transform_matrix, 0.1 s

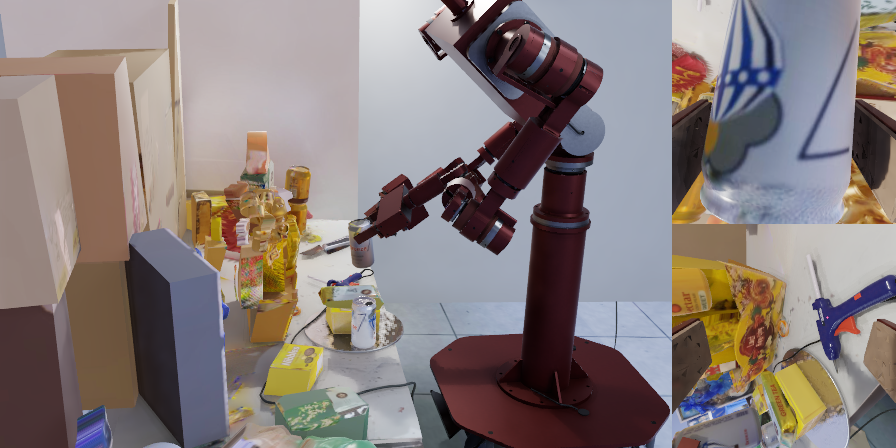R 209 -291 172, 83 22 -51, -49 -14 -86, 74. L 282 -56 239, 74 -29 -60, 23 96 -17, 60. Camera 537 1776 934, -10 -93 -34, -99 10 0
right matrix: 0.262 -0.490 0.831 0.209 -0.965 -0.143 0.219 -0.291 0.011 -0.860 -0.511 0.172; gripper: 0.074
left matrix: -0.626 0.234 0.744 0.282 0.012 0.957 -0.291 -0.056 -0.780 -0.173 -0.601 0.239; gripper: 0.060

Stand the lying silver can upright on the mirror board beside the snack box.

right matrix: 0.263 -0.491 0.830 0.209 -0.965 -0.146 0.219 -0.288 0.013 -0.859 -0.512 0.172
left matrix: -0.565 0.332 0.755 0.273 0.147 0.941 -0.304 -0.097 -0.812 -0.061 -0.581 0.206; gripper: 0.019
